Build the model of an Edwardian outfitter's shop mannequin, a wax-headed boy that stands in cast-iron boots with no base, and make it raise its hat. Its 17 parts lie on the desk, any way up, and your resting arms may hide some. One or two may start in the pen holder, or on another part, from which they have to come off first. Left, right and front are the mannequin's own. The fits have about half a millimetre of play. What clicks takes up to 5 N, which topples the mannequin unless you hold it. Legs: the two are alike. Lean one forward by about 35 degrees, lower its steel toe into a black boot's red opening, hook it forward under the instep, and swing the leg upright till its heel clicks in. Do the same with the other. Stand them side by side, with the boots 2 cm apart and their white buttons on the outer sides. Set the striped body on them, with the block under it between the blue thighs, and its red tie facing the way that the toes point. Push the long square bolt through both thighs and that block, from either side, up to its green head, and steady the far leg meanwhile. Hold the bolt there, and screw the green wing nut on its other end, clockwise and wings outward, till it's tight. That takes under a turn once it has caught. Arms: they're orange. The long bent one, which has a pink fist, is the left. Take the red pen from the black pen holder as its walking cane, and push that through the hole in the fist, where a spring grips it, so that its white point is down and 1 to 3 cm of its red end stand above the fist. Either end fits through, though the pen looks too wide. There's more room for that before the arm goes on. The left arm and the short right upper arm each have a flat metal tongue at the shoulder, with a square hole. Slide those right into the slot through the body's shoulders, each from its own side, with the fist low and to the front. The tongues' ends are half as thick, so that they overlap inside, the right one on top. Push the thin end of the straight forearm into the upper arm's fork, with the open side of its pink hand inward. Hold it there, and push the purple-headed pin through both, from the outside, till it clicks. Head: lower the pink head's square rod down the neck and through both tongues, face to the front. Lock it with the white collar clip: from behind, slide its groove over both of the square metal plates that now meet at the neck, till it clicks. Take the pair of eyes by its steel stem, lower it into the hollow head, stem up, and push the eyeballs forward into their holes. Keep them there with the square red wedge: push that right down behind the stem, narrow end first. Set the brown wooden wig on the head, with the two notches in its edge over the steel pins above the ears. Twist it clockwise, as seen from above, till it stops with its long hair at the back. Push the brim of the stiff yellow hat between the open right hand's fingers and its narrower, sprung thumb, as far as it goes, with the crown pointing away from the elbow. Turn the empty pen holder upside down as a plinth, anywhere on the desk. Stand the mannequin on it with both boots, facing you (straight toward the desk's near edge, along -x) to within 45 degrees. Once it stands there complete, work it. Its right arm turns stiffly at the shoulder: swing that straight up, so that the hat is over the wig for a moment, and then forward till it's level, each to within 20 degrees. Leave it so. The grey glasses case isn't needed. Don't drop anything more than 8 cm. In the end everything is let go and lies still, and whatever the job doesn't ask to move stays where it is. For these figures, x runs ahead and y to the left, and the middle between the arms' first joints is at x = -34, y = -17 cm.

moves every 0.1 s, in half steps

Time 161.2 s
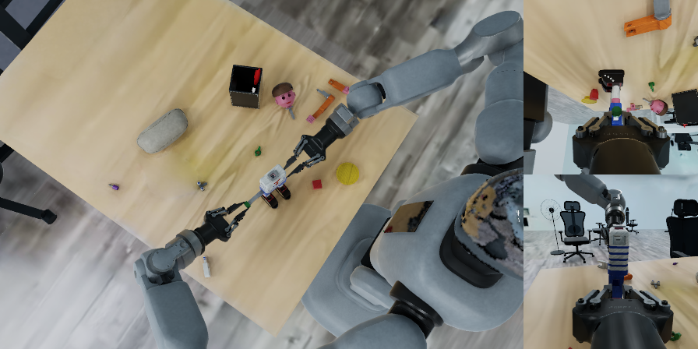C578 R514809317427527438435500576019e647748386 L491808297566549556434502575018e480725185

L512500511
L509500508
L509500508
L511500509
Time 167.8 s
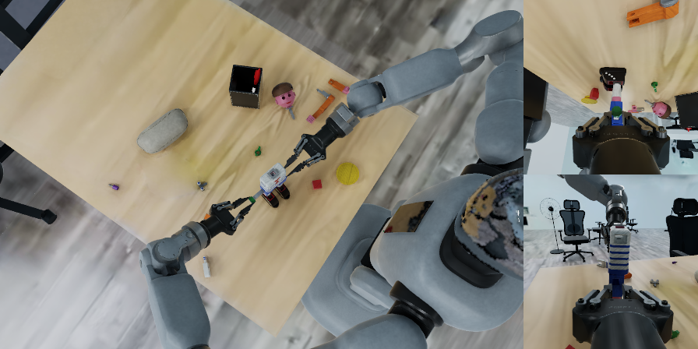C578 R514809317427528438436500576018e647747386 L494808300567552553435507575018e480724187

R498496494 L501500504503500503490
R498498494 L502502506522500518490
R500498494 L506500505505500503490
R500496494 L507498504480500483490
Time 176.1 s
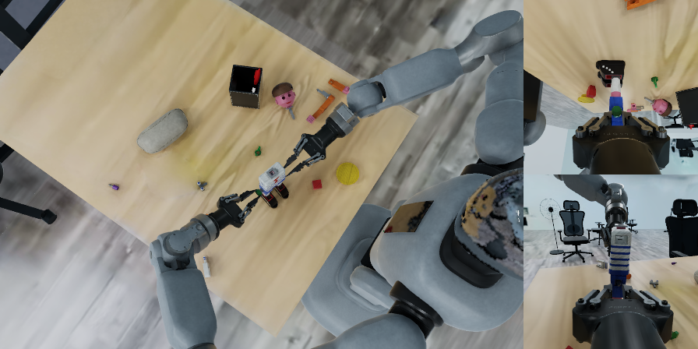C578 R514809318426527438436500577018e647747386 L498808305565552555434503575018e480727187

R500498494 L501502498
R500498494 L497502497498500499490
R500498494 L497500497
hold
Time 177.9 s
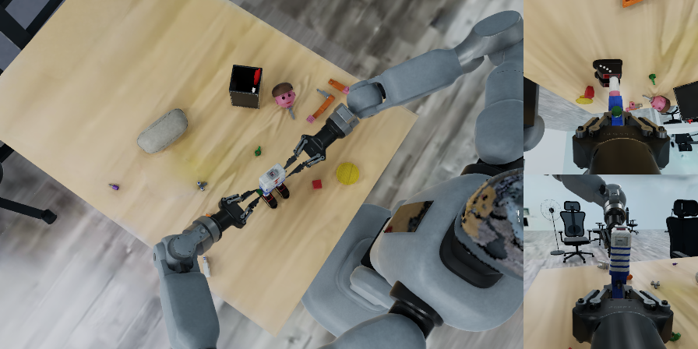C578 R514808317427527438435500576019e647748386 L499808305564552557434498575019e481727185

L506502500480500481490
L499502504495500497490e500512506
L497502505520500519490e514510469
L502500501511500509490
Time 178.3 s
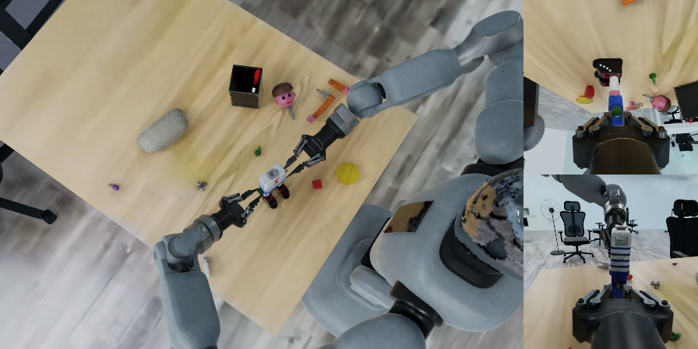C578 R514808317427527438435500576019e647748386 L499808306563552558434497575019e481728185

L504500501491500492490
L502502501492500494490
hold
hold
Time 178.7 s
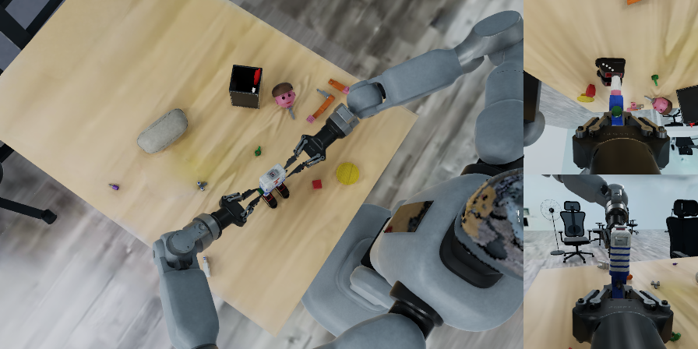C578 R514809317427527438435500576019e647748386 L500808306565552556434501575019e481729186

hold
hold
L502502501
L505502503
L504502501
L502500501
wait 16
R515494514
R530490529
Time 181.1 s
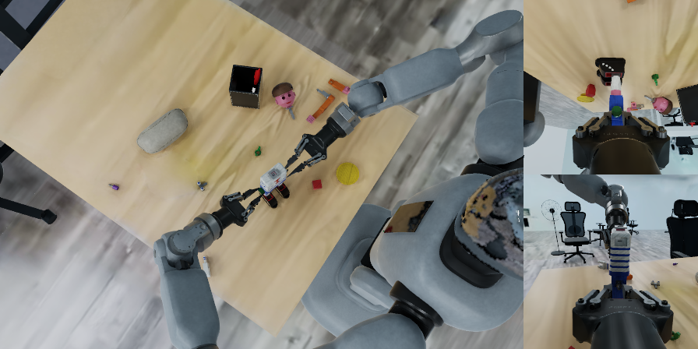C578 R516808318427527437435500576019e647747386 L500808306565552556434501575019e481728186

R521496533511490501500
R504504528521478502500
R487506527526474505500
R479508527526474505500
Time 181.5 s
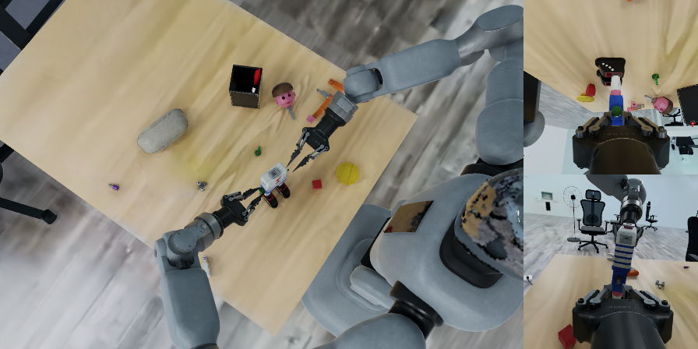C578 R518809321438535430423490563019e645745388 L500808306565552556434501575019e481729186

R476508526528474504500
R476506526529474506500
R476506524527474506500e453512504
R476508524526472505500e449514503
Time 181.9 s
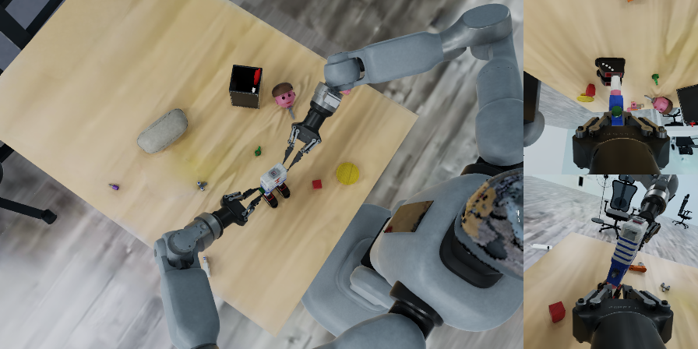C578 R516811323453548426412477541019e635746389 L500808306565552556434501575019e481729186

R475506522526474505500
R474504525527474506500
R477504521525472505500
R477508521526472505500
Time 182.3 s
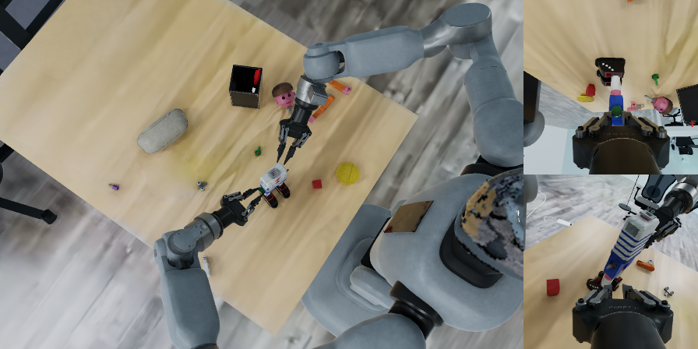C578 R512813327467560428407468516019e623746390 L500808306565552556434501575019e481729186

R477510521526474505500
R479508519526474505500
R480508518526472505500
R480506516526472505500
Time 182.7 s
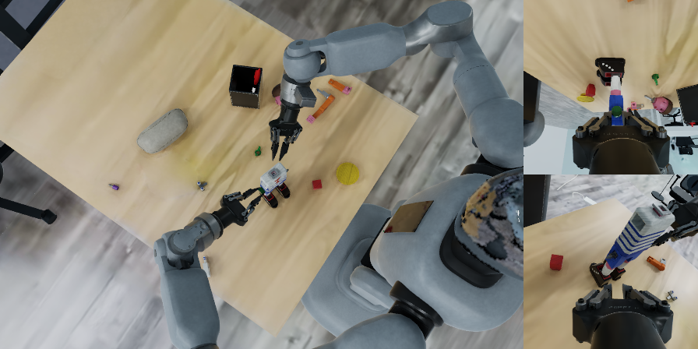C578 R509815329479573435407465490019e611744390 L500808306565552556434501575019e481729186

R479508519526472505500
R480508518526472505500
R480508518526472503500
R480508516526472503500
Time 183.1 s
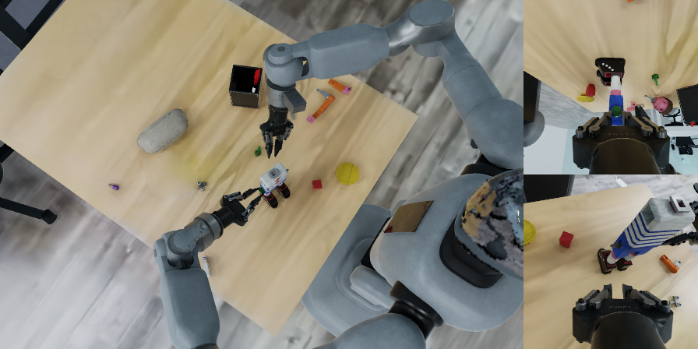C578 R506817332491584447413467463019e600741389 L500808306565552556434501575019e481729186

R478508517525472505500
R482508516525472505500
R482508518526472505500e450462492
R482506516526472505500e447454491
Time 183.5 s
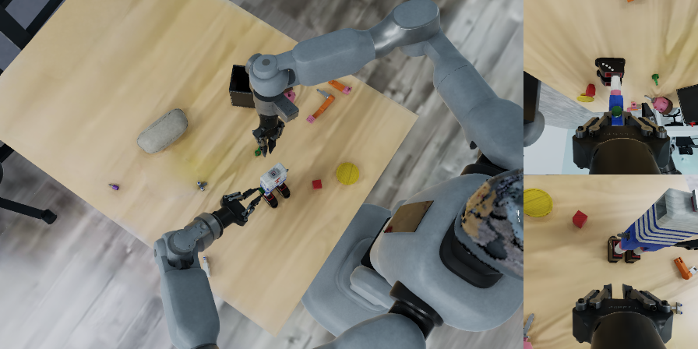C578 R503819335498592462424473440019e589736387 L500808306565552556434501575019e481729186

R481508520528472504500
R482508518526470503500
R484508515526470503500
R482508518526472505500e456454484
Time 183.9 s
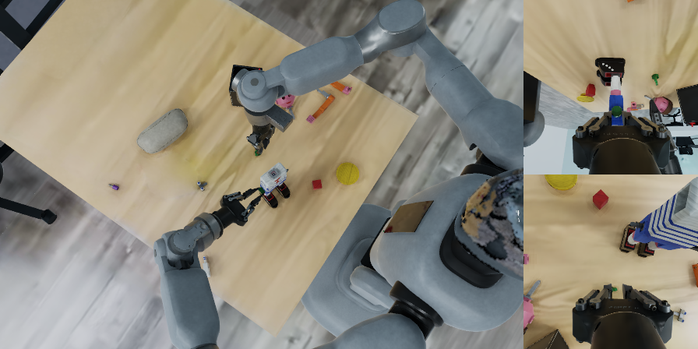C578 R499821338501598481440485421019e580731384 L500808306565552556434501575019e481729186

R483508513526472505500e456446484
R483506520528470504500
R488510510518478503500
R495514504509490502500
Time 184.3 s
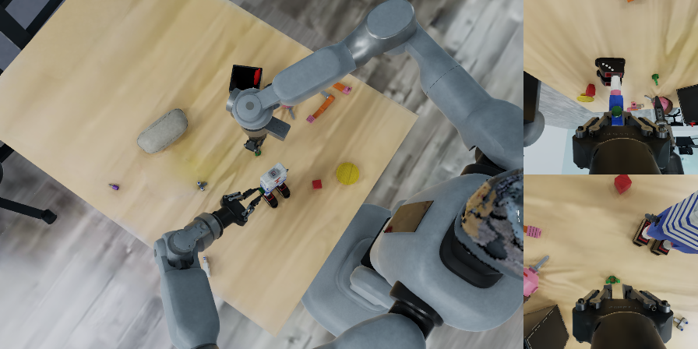C578 R496823340501600497455497411019e573724380 L500808306565552556434501575019e481729186

R498514507506494500500e483472493
R499514502504494501500e483466491
R495510512506494500500
R495512510506496500500
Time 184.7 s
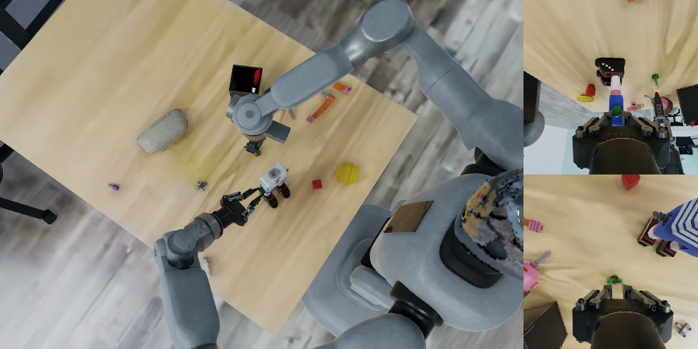C578 R496825341501600501460501408019e571721379 L500808306565552556434501575019e481729186

R495510506504496501500
R499506502
Re498488499
Re498488499
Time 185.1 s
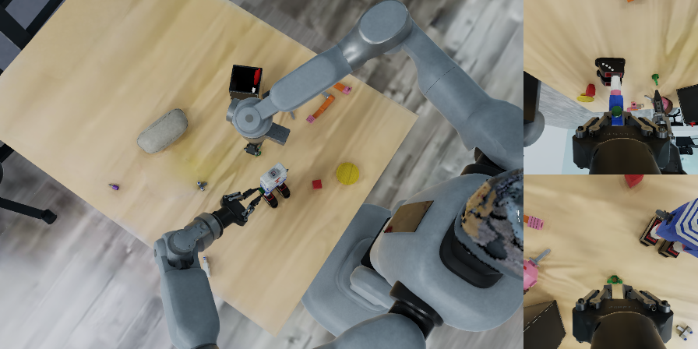C578 R496827341501600502462502408019e570720378 L500808306565552556434501575019e481729186

R497498505
hold
hold
R497516503499502502531
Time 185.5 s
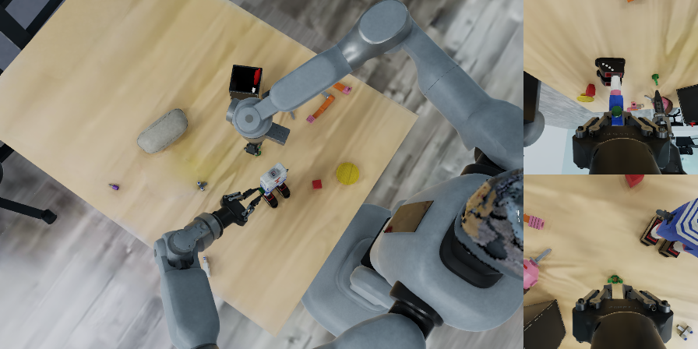C578 R495827341500600502462502408023e569720378 L500808306565552556434501575019e481729186

R497530505499502502531
R502536506498502501523
R500530506498502501506
R499516504
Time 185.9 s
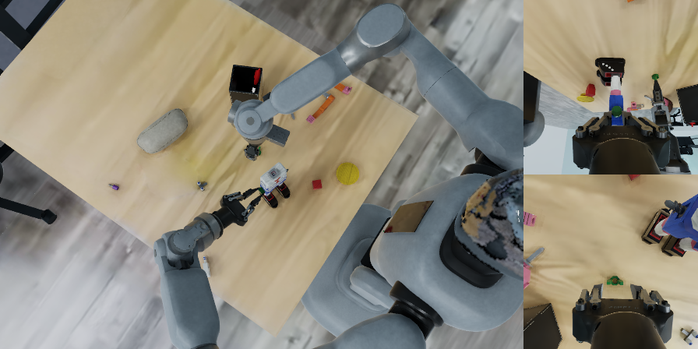C578 R495832341499600501461501408049e570723378 L500808306565552556434501575018e481729186

R501512504
R499514504
R501516504e494496495
R501516502e493494496
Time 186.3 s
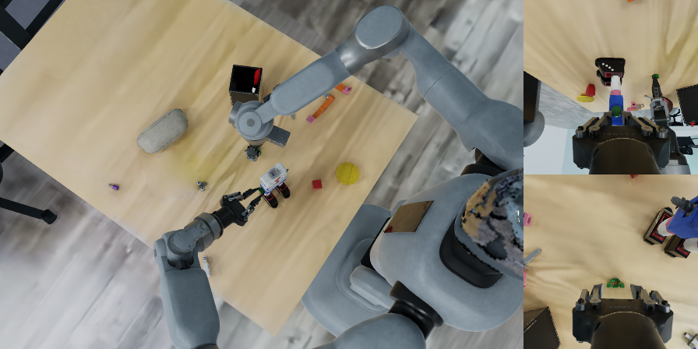C578 R496835341499600501461500408049e569724378 L500808306565552556434501575018e481729186

R499512504
R497512505
R499510504
R499506502
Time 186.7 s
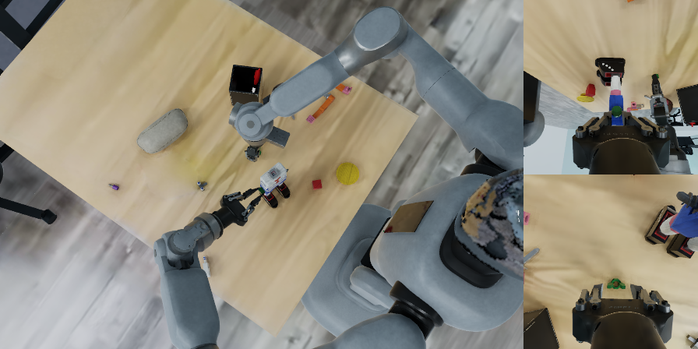C578 R495837342499600501461500408049e569724377 L500808306565552556434501575018e481729186

hold
hold
hold
R501500502500500500460
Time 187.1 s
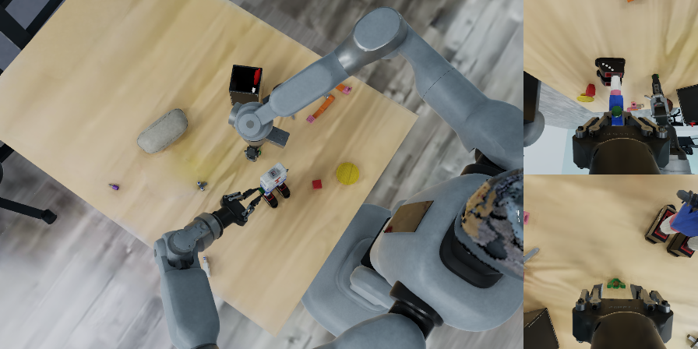C578 R495837342499600501461500408044e568724377 L500808306565552556434501575018e481729186

R501500502500500500460
R501500502500500500461
R501500502500500500470
R501500502500500500470
